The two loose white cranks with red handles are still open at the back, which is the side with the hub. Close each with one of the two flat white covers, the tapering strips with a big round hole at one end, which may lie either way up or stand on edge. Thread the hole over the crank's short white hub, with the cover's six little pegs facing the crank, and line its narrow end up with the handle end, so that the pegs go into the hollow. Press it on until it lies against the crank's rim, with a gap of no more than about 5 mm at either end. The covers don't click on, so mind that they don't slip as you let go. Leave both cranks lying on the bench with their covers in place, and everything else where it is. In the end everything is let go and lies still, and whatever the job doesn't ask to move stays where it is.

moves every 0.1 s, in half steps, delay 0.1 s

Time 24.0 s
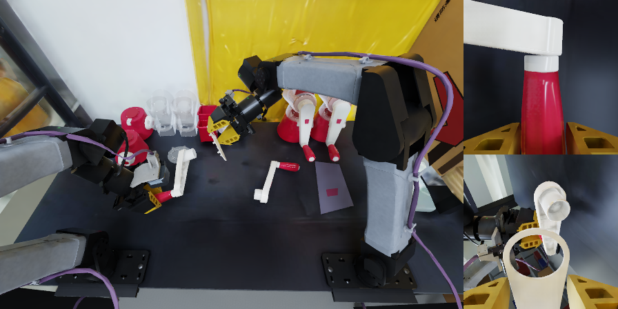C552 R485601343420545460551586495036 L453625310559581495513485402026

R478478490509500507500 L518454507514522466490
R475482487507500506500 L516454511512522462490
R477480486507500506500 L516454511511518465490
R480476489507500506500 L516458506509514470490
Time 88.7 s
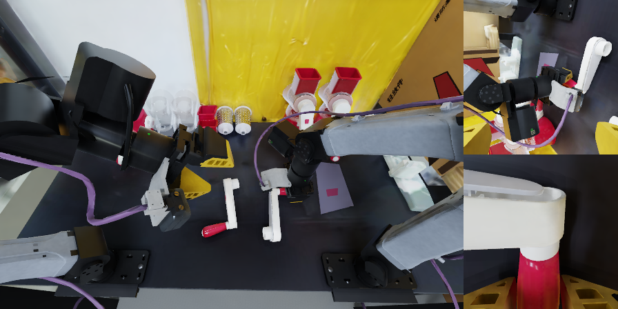C552 R542640323504600504492496600026 L493575297582557499443581483066

R520500515510504493521 L498508501496500506500
R516498513508504494521 L502502504
R516498513508502494519 L504500505
R514498512508502494500 L504500505
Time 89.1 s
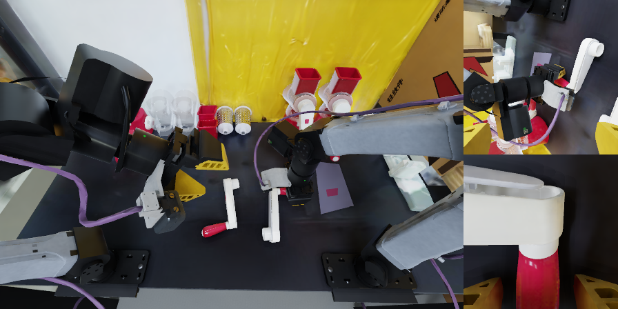C552 R543640323505600505492496600046 L491577297581559498441579482066

R513468510508502494500 L504498505
R510440509508502494500 L504498505
R494418502508500494500 L504496505
R478410501511500495500 L503496503
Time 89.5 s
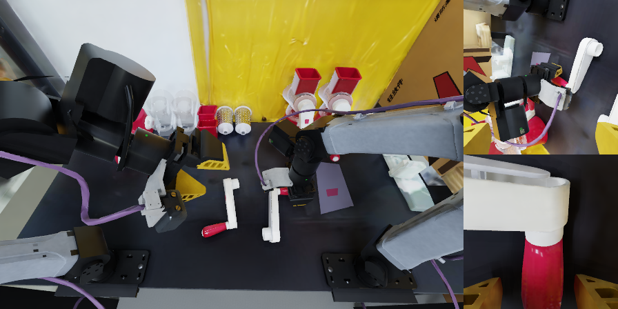C552 R543637323506600504493497600046 L492577297580560498441578481066

R475422493508500494500
R491448489506502493500
R496458491505504491500
R495462493508504492500
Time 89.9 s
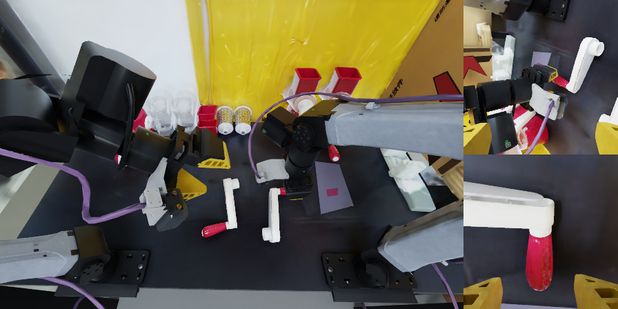C552 R538628321505600504492496600046 L492577297580560498441579481066

R488458497510502493500
R487462501511502495500
R493466505511502495500
R494468507511502495500
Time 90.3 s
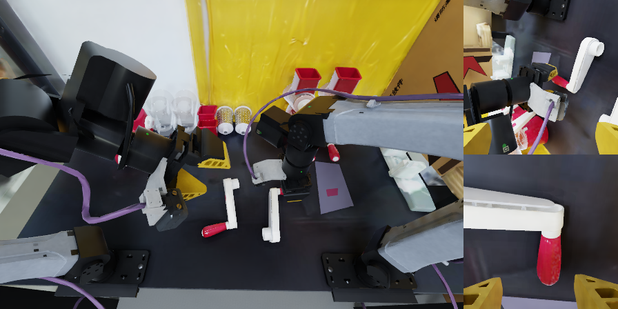C552 R536625319506600503492497600046 L492577297580560498441579481066

R494470507511502495500
R492470508511502495500
R494472507511500495500
R499476509511500495500
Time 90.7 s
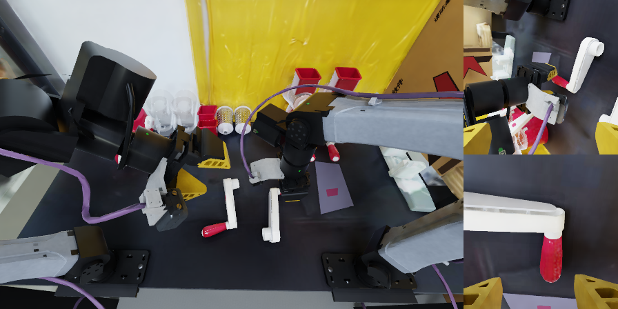C552 R534622318506600504493497600046 L492577297580560498441579481066

R503482512511500495500
R504484514511502495500
R504484514511500495500
R502484514512500497500
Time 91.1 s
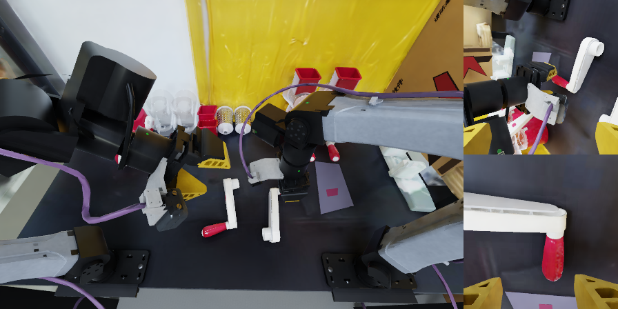C552 R534622317506600503493497600046 L492577297580560498441578481066

R502484514512500497500
R502486514510500498500
R502488510508500499500
R502492506
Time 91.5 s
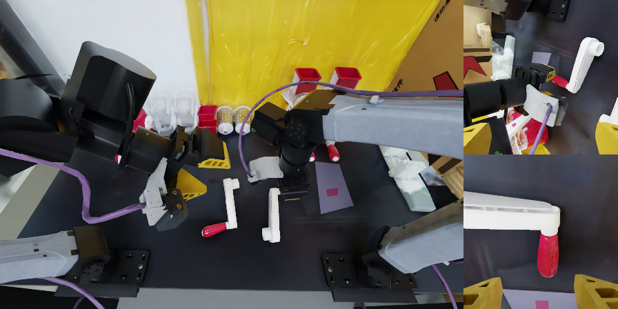C552 R534621319508600506493494600046 L492577297580560498441578481066

R501494502
hold
hold
hold
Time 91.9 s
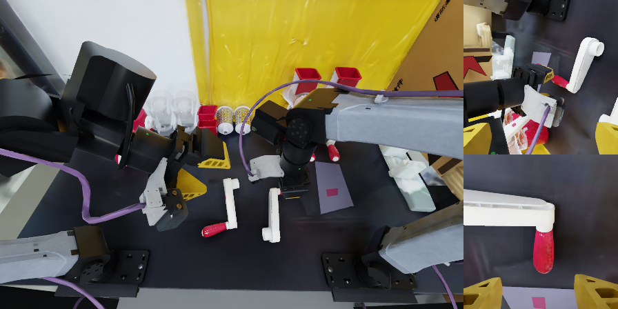C552 R534620319508599508493492599046 L492577297580560498441578481066

hold
hold
hold
hold
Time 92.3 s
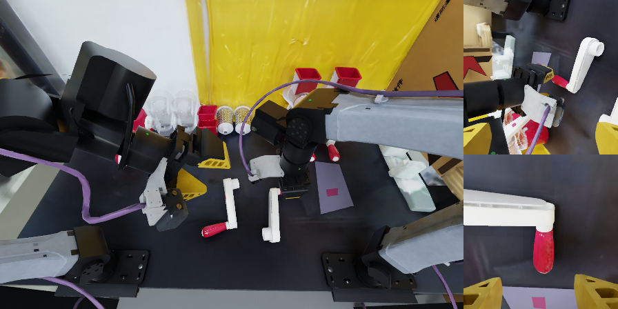C552 R534620319508599508493492599046 L492577297580560498441578481066

hold
hold
hold
hold
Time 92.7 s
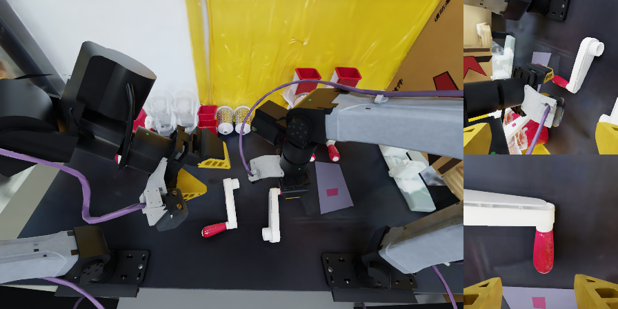C552 R534620319508599508493492599046 L492577297580560498441578481066

hold
hold
hold
hold
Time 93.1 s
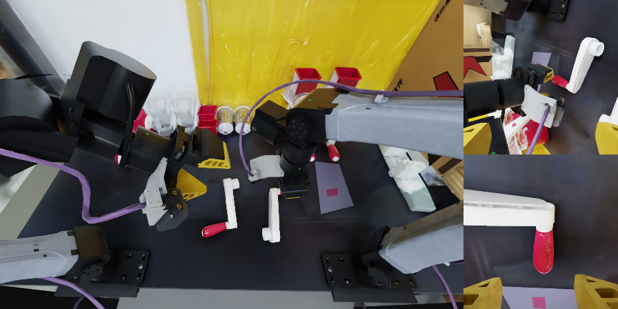C552 R534620319508599508493492599046 L492577297580560498441578481066

done
